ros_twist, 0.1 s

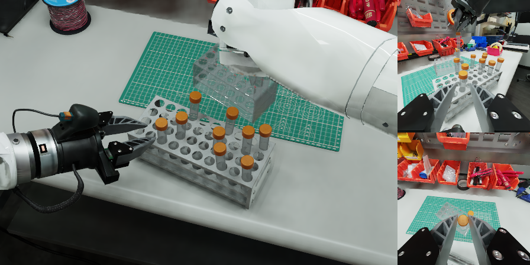R 626 34 211, 72 3 -69, 5 -100 0, 20. L 461 191 114, 61 -72 -33, -77 -64 -1, 26. Camera 13 0 765, 58 13 -80, 21 -98 0

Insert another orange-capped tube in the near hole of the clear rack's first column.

right_twist: {linear: {x: 0.000, y: 0.000, z: 0.000}, angular: {x: 0.00, y: 0.00, z: 0.00}}
right_gripper: {position: 0.014}
left_twist: {linear: {x: 0.002, y: -0.003, z: -0.002}, angular: {x: 0.00, y: 0.00, z: 0.00}}
left_gripper: {position: 0.027}
